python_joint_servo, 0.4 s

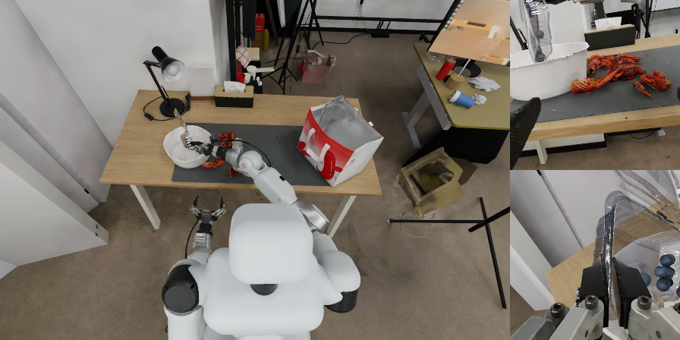R joints -12 89 -17 68 58 -25 -13, 638 302 198, 42 90 -13, 81 -43 -41, 9. L joints 103 -86 -31 -131 0 1 1, 419 212 101, 100 -2 -7, -3 -100 -6, 100. Camera -148 37 1151, 56 -2 -83, 0 -100 2
right.servo_j([-0.210, 1.554, -0.305, 1.181, 1.015, -0.436, -0.221])
right.gripper.move(0.009)
left.servo_j([1.792, -1.503, -0.540, -2.288, 0.001, 0.011, 0.019])
left.gripper.move(0.100)

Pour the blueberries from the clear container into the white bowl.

right.servo_j([-0.323, 1.555, -0.273, 1.162, 1.168, -0.265, -0.249])
right.gripper.move(0.003)
